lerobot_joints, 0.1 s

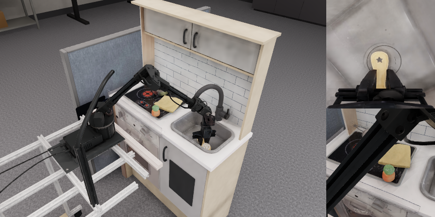R joints -40 47 -10 -1 53 82, 320 -266 -43, 0 2 -100, 85 -53 -1, 19. Camera -336 -745 727, 53 60 -60, 75 -66 0
{"j1.pos": -39.9, "j2.pos": 46.8, "j3.pos": -10.1, "j4.pos": -1.4, "j5.pos": 53.4, "j6.pos": 82.1, "grip.pos": 33}

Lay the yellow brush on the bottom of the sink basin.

{"j1.pos": -40.3, "j2.pos": 47.4, "j3.pos": -9.5, "j4.pos": -1.4, "j5.pos": 50.8, "j6.pos": 82.1, "grip.pos": 0}
